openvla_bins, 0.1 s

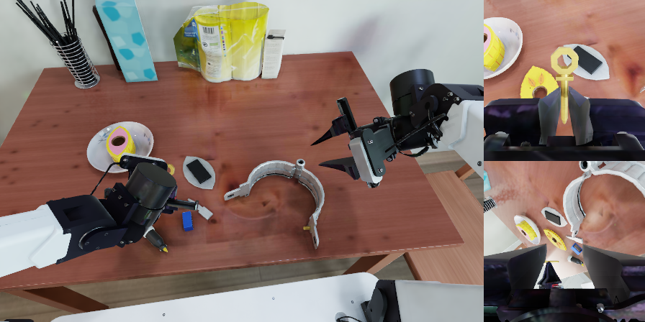R 156 -16 545, -68 20 71, 39 91 12, 41. L -163 55 581, 2 -21 98, 98 17 2, 7. Camera 623, 0 -60 -80

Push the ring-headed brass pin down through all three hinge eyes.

117 127 128 126 126 126 116 127 126 128 131 129 135 0
